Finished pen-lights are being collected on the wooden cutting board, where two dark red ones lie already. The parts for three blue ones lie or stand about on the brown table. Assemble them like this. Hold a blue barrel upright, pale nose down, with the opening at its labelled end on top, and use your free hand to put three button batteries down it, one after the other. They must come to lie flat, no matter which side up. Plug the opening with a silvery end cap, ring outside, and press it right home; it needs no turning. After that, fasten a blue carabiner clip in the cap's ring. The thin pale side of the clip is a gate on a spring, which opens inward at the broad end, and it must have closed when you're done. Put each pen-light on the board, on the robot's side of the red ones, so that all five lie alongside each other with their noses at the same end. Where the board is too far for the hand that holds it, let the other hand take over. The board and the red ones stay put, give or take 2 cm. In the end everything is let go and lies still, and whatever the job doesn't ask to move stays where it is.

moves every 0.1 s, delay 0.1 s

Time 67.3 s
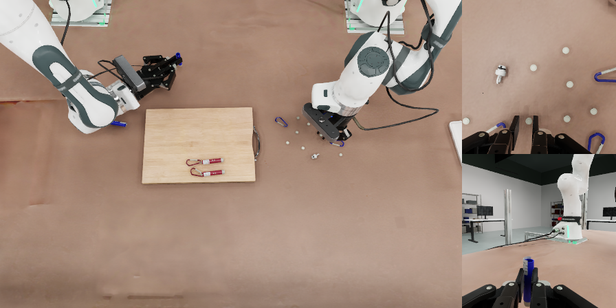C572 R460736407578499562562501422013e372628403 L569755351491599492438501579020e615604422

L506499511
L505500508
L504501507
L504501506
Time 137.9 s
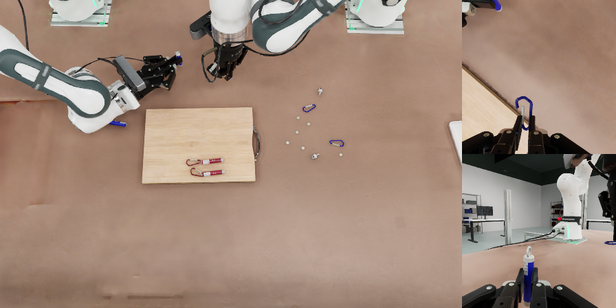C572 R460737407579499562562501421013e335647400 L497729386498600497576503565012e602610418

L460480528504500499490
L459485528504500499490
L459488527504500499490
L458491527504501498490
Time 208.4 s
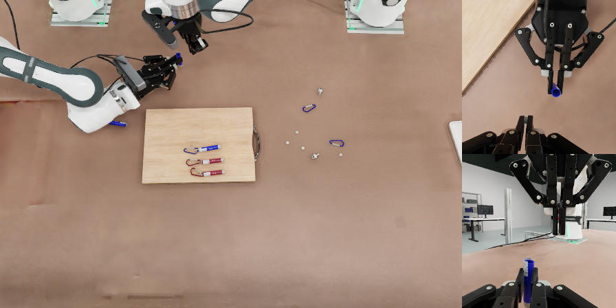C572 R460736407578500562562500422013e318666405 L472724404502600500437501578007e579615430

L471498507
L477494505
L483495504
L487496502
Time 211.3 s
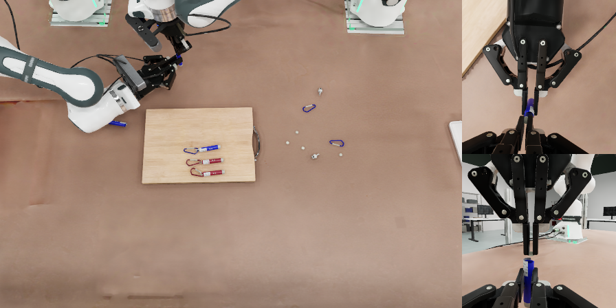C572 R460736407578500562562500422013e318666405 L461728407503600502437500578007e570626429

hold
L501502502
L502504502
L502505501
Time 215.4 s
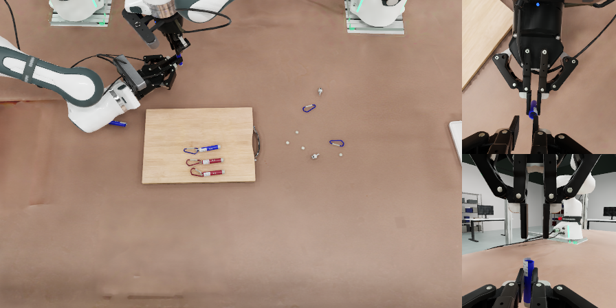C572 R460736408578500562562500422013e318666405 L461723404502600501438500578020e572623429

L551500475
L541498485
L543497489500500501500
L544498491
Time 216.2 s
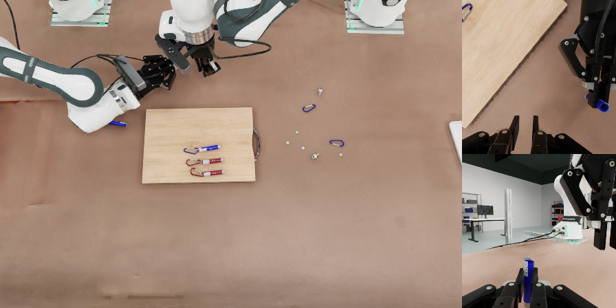C572 R460736408578500562562501422013e317666405 L481728389500600500438500578020e584615426

L550501491500500501500
L541499494
L544499492499499501500
L545500491
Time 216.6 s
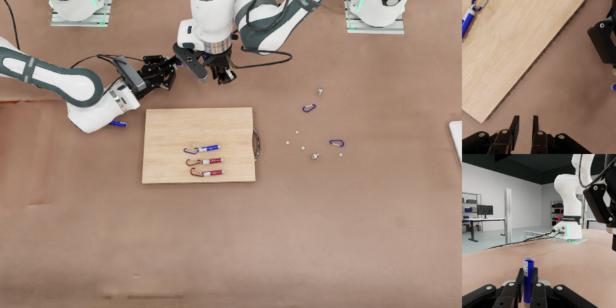C572 R460736407578500562562500422013e317666405 L491731384500600500438500578020e589611426

L549501490499500502500
L541499493
L544499492
L545499491498499501500
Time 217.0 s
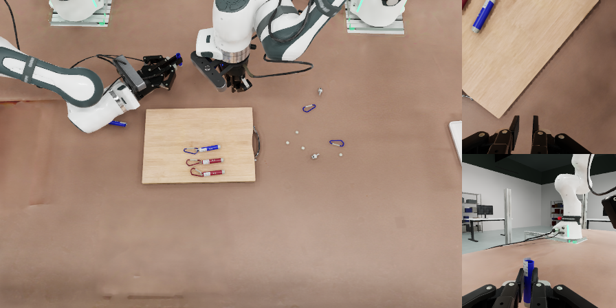C572 R460736407578500562562500422013e317666405 L500734380498600499438499579020e594608426

L548501489
L541499492
L543499492499499501500
L544500491498500501500
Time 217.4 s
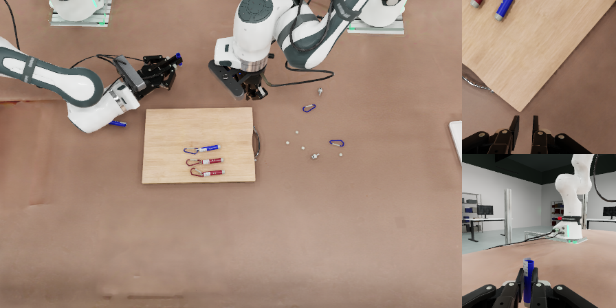C572 R460736407578500562562500422013e317666405 L512737375497600498438499578020e599606427

L548501488
L541499492
L542500492499499501500
L542500491
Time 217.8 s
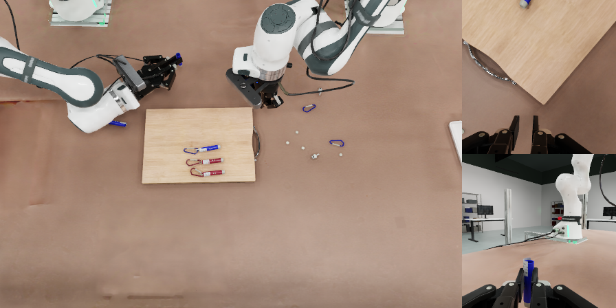C572 R460736407578500562562500422013e317666405 L522740369496600497438500578020e602604427

L546502489498499502500
L539500492
L541500492
L542500492
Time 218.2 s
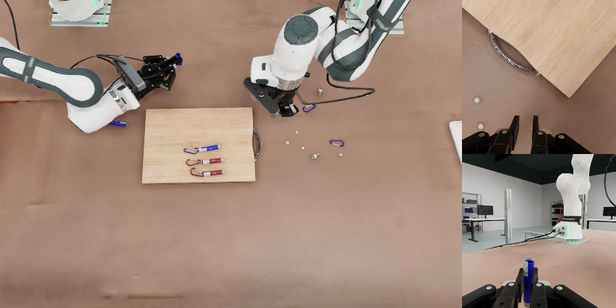C572 R460736407578500562562500422013e317666405 L532743364494600496438499578020e606603426

L546501490498500501500
L538499493
L539502492
L538503493499500501500
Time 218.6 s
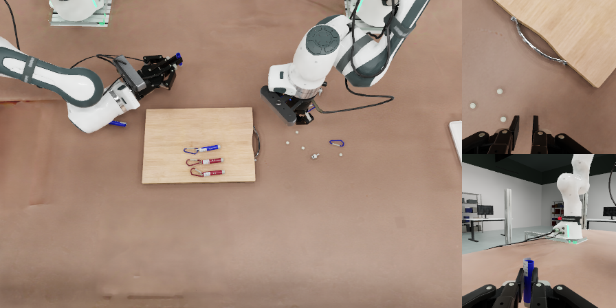C572 R460736407578500562562500422013e318666405 L541746360492600495438499578020e609603425

L531501496
L525507499
L519511501
L512511504
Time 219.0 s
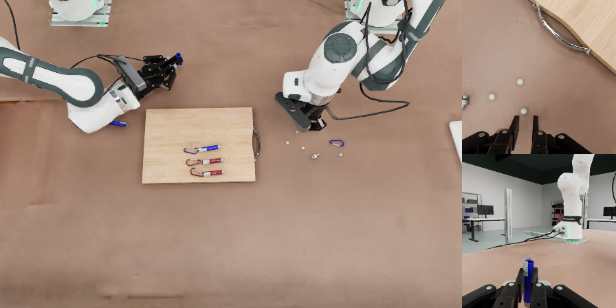C572 R460736407578500562562500422013e318666405 L551749356492599494438500578020e612603424

L507514504
L503516504
L502514503
L501513503
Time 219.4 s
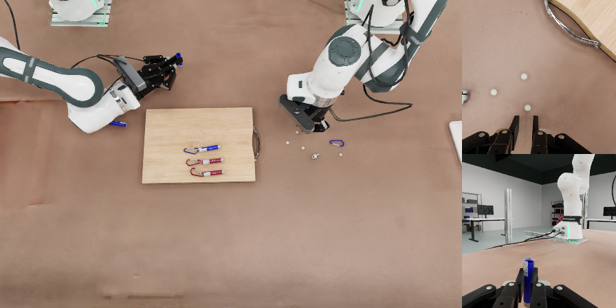C572 R460736407578500562562500422013e318666405 L553752356491599494437499578020e612604423

L501512503
L500510502
L500508502
L500507501
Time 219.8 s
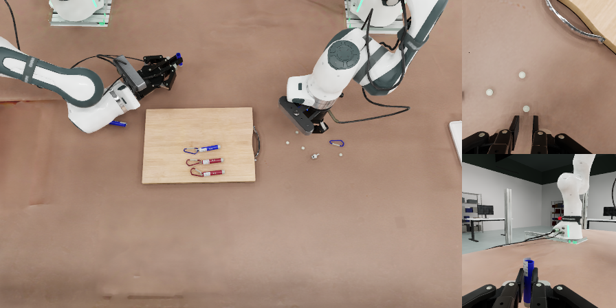C572 R460736407578500562562500422013e318666405 L553755357491599494438499579020e611605421

L500506501
L500505500
L499505500
L499505500
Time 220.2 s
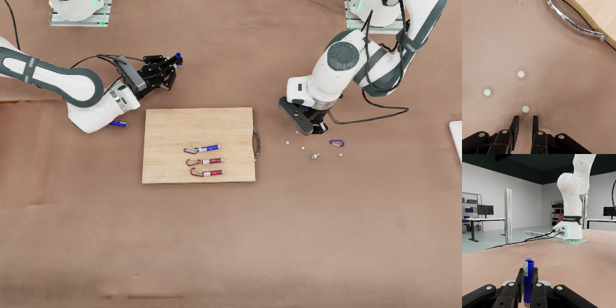C572 R460736407578500562562500422013e318666405 L553756357491599495439499579020e611606420

L499505500
L499505500
L499505500
L499504500
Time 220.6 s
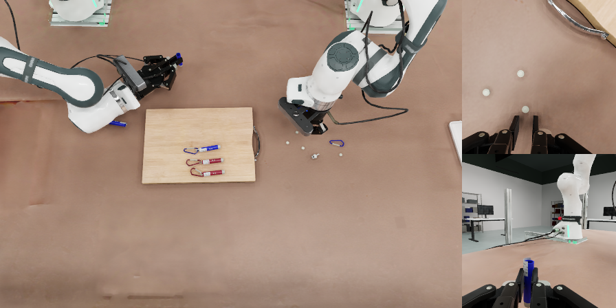C572 R460736407578500562562500422013e318666405 L554757357491599495439499579020e611606419

L498503500
L498502500
L498502500
L498502500
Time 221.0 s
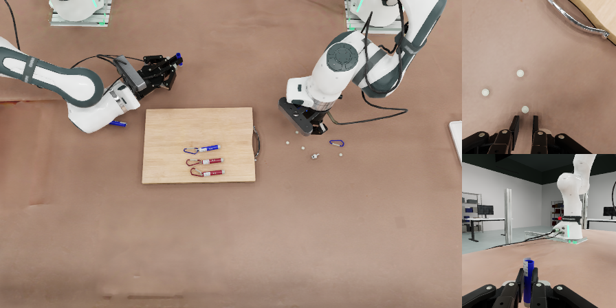C572 R460736407578500562562500422013e318666405 L554758357491599494439499579020e610607419

L499502499
L499502499
L500502500
hold
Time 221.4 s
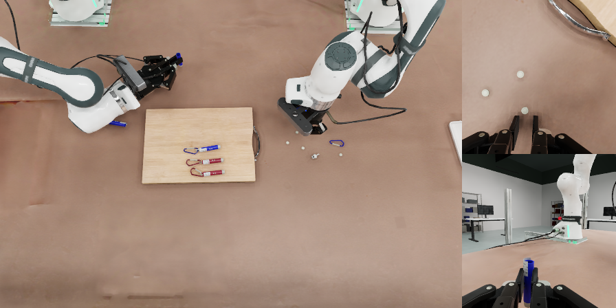C572 R460736407578500562562500422013e318666405 L553758357491599494438500578020e610607419

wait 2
L500489500
L500477500
L497477496
L495479494
L497486497
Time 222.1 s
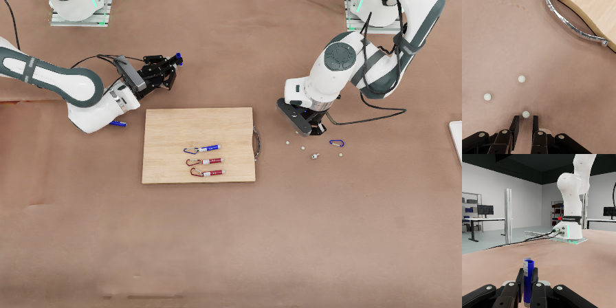C572 R460736407578500562562500422013e318666405 L552756355491599493438500578020e610607419

L500493500
L501496504
L501500505
L501502504
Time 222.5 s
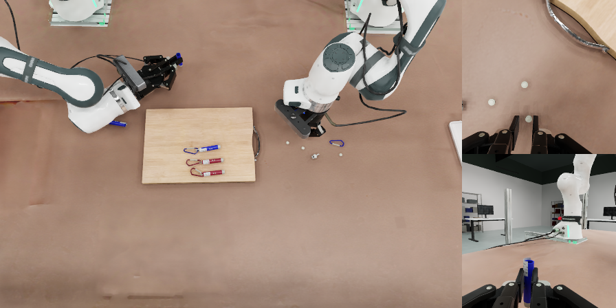C572 R460736407578500562562500422013e318666405 L551756354491599493438500578020e610607419

L501502503
L501501502
L500500500
L500499499
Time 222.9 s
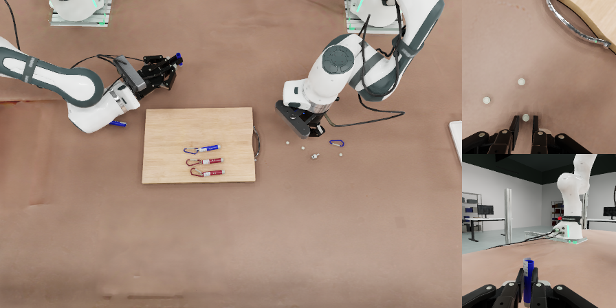C572 R460736407578500562562500422013e318666405 L552758355492599494438499578020e610608418

L500499499
L500500499
L500501499
L500503499
L500502499
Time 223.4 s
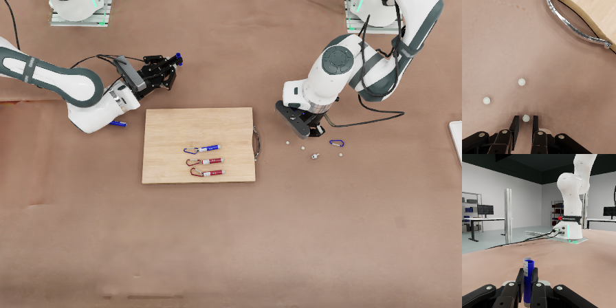C572 R460736407578500562562500422013e318666405 L552758355492599494438499578020e610608418

L500502500
L500502500
L500502500
L500502500
L500502500
L500502500
L500502500
L500502500499500500480
L500502500499500500480
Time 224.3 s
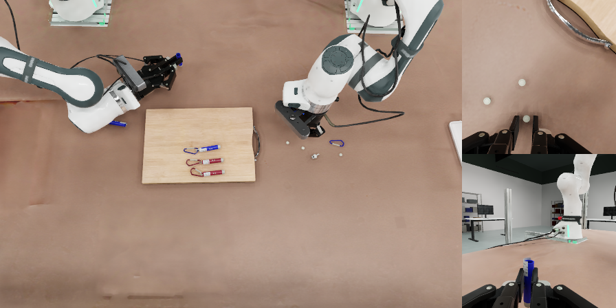C572 R460736407578500562562500422013e318666405 L552758355492599494438500578019e610608418

L500503501500500500482
L501503501500500500493
L502503501500500500493
L502503501500500500493
